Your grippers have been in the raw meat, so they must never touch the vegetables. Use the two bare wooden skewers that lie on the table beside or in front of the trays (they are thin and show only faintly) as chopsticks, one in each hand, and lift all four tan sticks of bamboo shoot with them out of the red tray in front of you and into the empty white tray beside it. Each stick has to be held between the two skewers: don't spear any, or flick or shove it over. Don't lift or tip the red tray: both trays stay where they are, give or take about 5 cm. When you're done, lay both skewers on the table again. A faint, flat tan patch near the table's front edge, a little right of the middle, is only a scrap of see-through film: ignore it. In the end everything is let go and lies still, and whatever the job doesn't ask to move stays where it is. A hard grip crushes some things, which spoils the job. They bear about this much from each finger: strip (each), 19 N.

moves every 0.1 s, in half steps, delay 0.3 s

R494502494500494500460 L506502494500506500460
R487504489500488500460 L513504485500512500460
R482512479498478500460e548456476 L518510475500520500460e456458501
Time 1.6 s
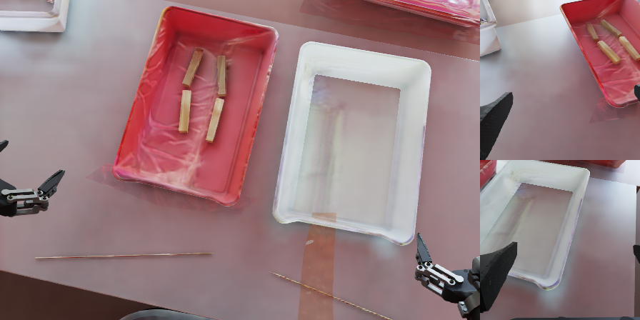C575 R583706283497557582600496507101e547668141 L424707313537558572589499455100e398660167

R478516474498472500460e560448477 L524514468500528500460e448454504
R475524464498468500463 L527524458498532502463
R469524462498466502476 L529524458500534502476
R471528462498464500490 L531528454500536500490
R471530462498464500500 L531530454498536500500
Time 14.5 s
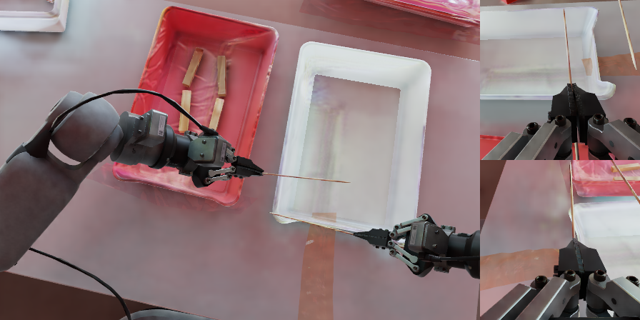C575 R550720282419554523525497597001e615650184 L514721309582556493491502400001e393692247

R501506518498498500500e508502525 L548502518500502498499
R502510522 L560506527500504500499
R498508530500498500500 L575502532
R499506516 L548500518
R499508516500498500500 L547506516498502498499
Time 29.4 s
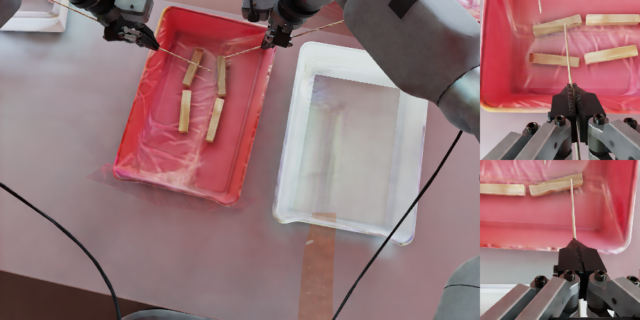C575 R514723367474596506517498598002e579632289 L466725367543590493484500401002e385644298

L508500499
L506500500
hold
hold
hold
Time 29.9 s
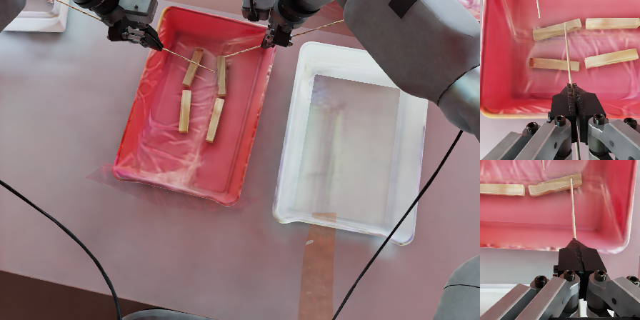C575 R514723367474596506517498598002e579632289 L468725367544590493483500402002e385645298

R504508496 L498508498
R507516491 L496518498500500498499
R511528487 L492530497
R513534485 L490536497500500496499
R509536487 L496538496
R503538492 L498538496
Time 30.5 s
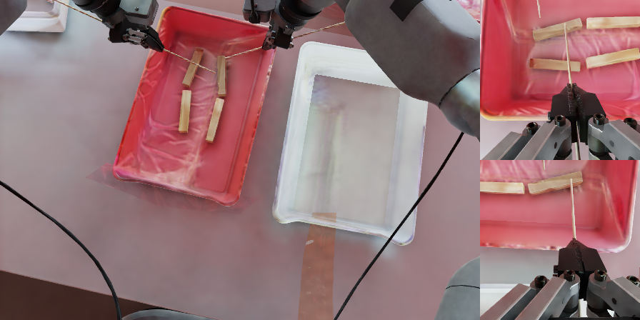C575 R514725366474596507518498598002e580633288 L467727367544589493482501402002e386645298

R500532496 L502530498
R498526496 L500524498
R500516498 L498516500e502494506
R500510498 L498510500e502490506
R494506502500500502499e498492504 L504504500
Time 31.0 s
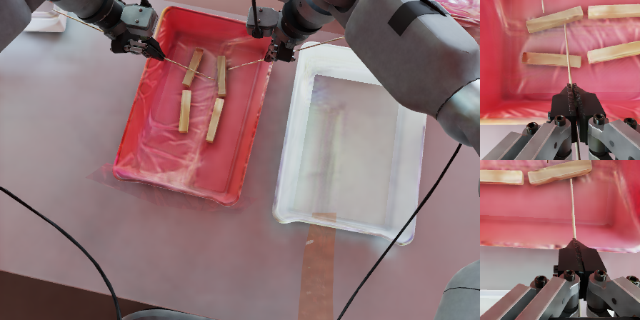C575 R515733365474596507517498598002e580637287 L467735367546589493482502402002e386648297

R488506503e494492504 L512502497
R494504502502500502499 L514502497498498498499
R492502503 L512502495
R492502499 L510502497
R488502499500498504499 L512502497498500496499
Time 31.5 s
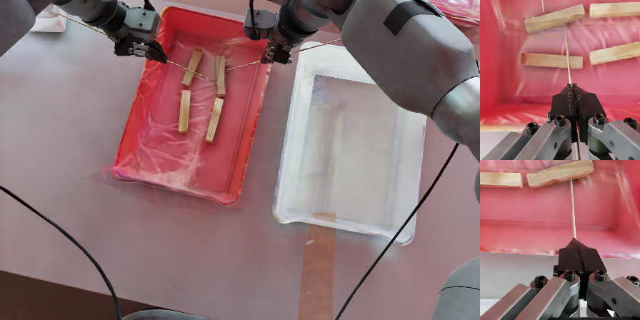C575 R514734365473596507517498598002e579637288 L469737367546589493482502402002e387648298

R488502497 L512502499
R488502495500500506499 L512502499
R487502493 L512502501
R485502491e504494500 L512502503500500496499
R483502489498498504499e502492500 L512502503
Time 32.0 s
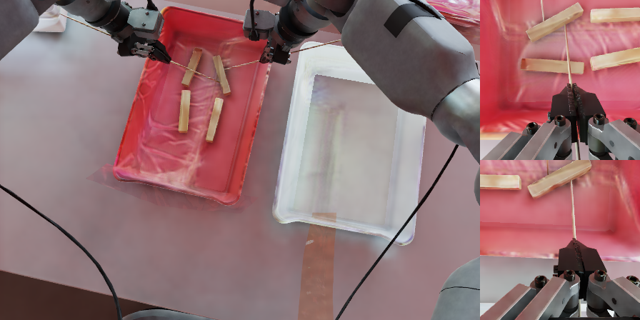C575 R513735365471596508517497598002e579637287 L470737367546588493483501402002e388648299

R485502487500496506499 L512502503
R487502483 L510500505
R486502479 L507500508
R484502479 L505500510
R491502485 L501498512
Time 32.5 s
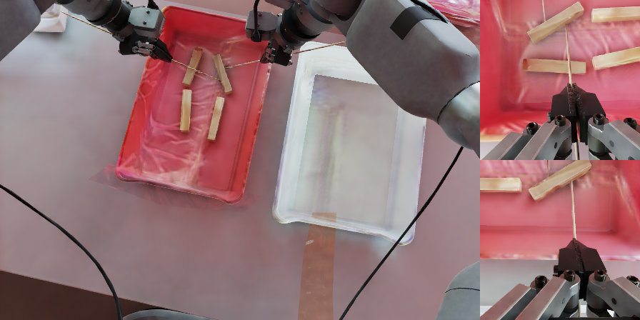C575 R514735365469595510518496598002e581637287 L471738368547588492482501402002e389649299

R495498488e500488502 L499494510
R495496490e500484504 L497490508e496484504
R497480492 L497476508e492480505
R496468494 L493464509
R493454492 L488450507
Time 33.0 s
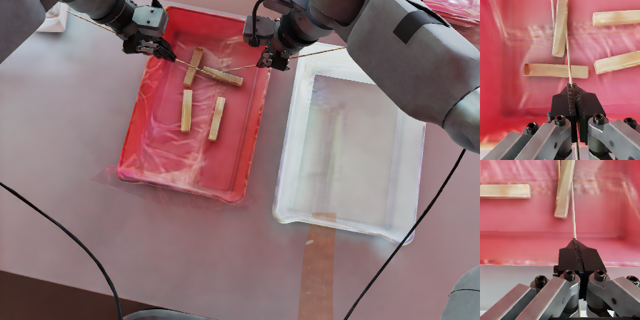C575 R512735363468594509518497598002e583636286 L472737368548587491482500402002e390649300

R493444492 L489440509
R494462494 L491458511
R494486496 L491482511
R493502490 L488498505
R493502490 L488498505
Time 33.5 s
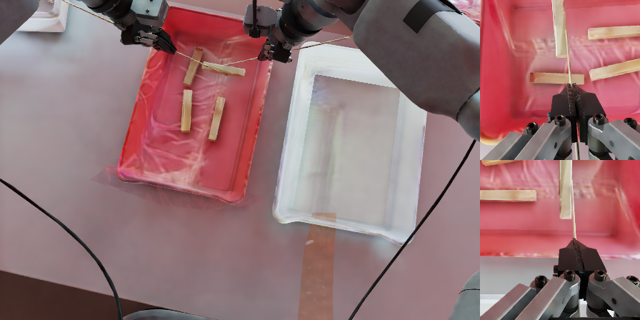C575 R512724363468594509518496598002e584630286 L473727368548587492481501402002e389645301

R493502490 L488498505
R493502490 L490498505
R495502492 L492498505
R498502494 L494500504
R498502494 L496500504
R498502496 L496500504
